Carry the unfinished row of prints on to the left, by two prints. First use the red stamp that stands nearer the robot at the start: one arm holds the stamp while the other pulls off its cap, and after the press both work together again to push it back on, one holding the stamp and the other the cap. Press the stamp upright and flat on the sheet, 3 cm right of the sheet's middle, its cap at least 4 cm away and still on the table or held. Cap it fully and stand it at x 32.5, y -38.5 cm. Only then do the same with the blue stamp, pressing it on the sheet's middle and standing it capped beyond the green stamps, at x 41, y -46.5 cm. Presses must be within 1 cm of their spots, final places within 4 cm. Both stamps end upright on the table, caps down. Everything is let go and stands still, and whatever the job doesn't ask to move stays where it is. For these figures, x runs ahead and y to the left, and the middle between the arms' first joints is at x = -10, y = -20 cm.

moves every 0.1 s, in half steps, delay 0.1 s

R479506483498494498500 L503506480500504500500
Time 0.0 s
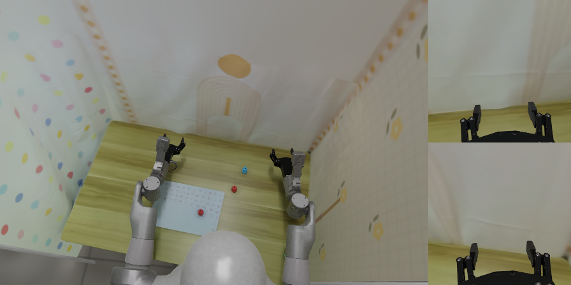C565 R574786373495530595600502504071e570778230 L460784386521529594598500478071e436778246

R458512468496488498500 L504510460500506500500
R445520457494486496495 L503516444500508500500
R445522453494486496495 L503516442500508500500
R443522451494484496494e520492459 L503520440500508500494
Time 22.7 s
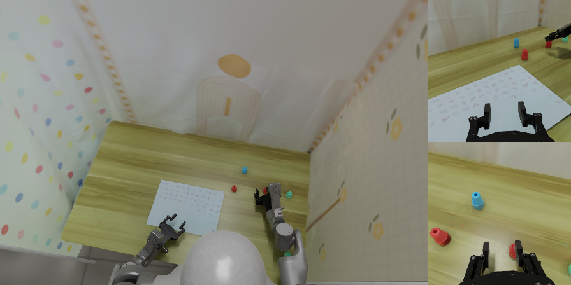C565 R554813340484557581598500519037e572773206 L468807306560524576578500438042e423749189

R476494533502492500500
R482496529502494500500
R478500529500494500500
R476496531500492500500
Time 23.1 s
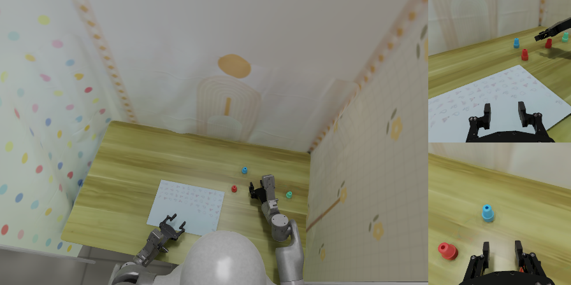C565 R548812347480556580597500524037e572776213 L468807306560524576578500438042e423749189

R485496519
R489500515
R489502515498496500500
R487500515
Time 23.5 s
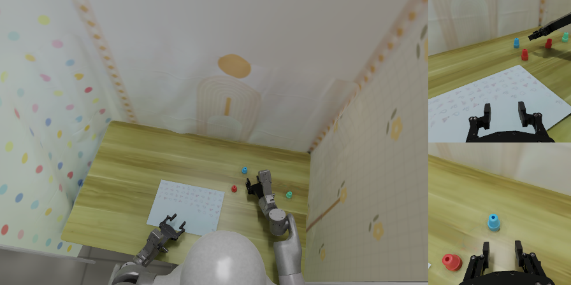C565 R545812351478556579596500527037e572777218 L468807306560524576578500438042e423749189

R491498515
R491500513500498500500
R491500513
R491500513500496500500
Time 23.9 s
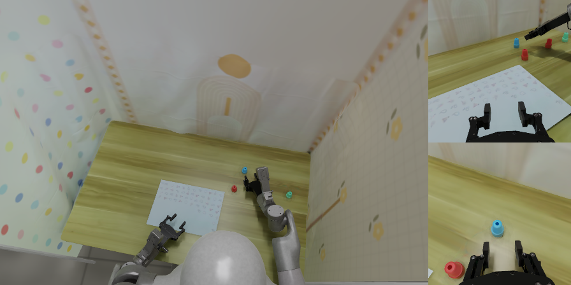C565 R543812353476557579596500529037e572777222 L468807306560524576578500438042e423749189

R490500509
R498500504
hold
hold
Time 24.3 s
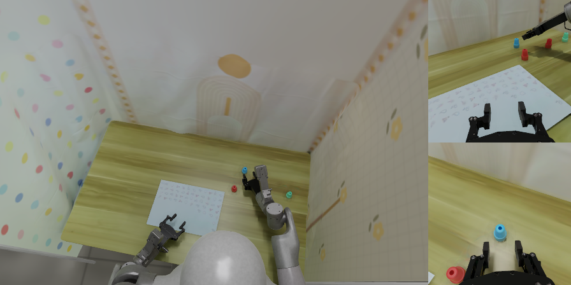C565 R541812355475556579595500530037e572777224 L468807306560524576578500438042e423749189

hold
R495512516
R490520531
R484518535
R489510523
R493508518
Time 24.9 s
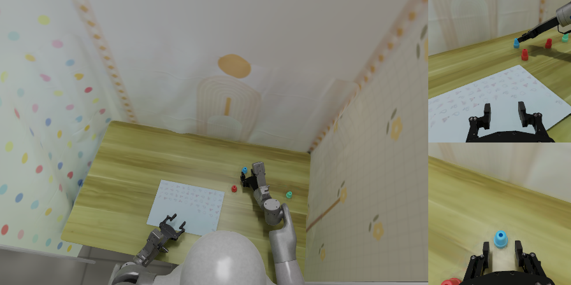C565 R540815360475557578595500530037e571778228 L468807306560524576578500438042e423749189

R495510518
R493510518
R493508514
R495506512e509498516
